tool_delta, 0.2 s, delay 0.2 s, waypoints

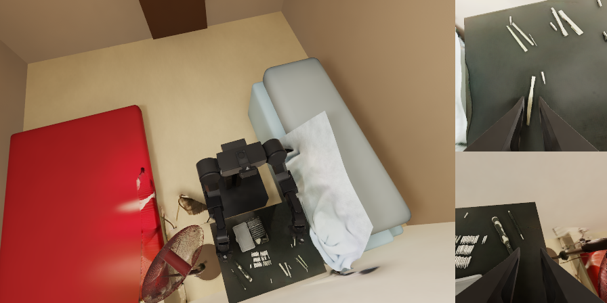R -9 1500 -115, 13 58 -80, -99 3 -14, 33. L 452 1551 20, 5 82 -57, -100 4 -3, 24. Camera 1591, 0 92 38, 100 0 0

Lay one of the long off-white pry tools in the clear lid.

R501500500500500500500 L494500503500498499500
